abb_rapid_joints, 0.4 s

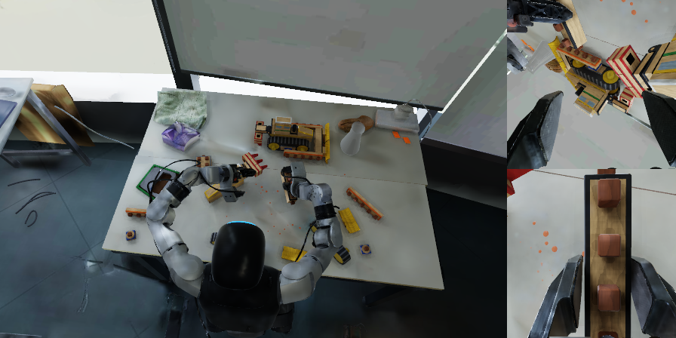R joints -61 -43 21 21 82 73 -16, 398 -138 68, 54 29 -79, 25 -95 -18, 31. L joints -88 56 -61 13 31 -42 -37, 376 21 177, 46 -59 -66, 20 80 -57, 63. Camera -153 -39 1107, 51 3 -86, 7 -100 0
T_ROB_R: MoveAbsJ [-60.7,-43.2,20.8,20.9,81.5,73.4,-16.5], vmax, fine, tool0;
T_ROB_R: g_MoveTo 31.2;
T_ROB_L: MoveAbsJ [-87.5,55.8,-61.2,13.4,30.6,-41.8,-37.4], vmax, fine, tool0;
T_ROB_L: g_MoveTo 63.3;

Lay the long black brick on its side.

T_ROB_R: MoveAbsJ [-64.9,-41.5,26.6,28.1,74.9,73.6,-14.2], vmax, fine, tool0;
T_ROB_R: g_MoveTo 0.0;
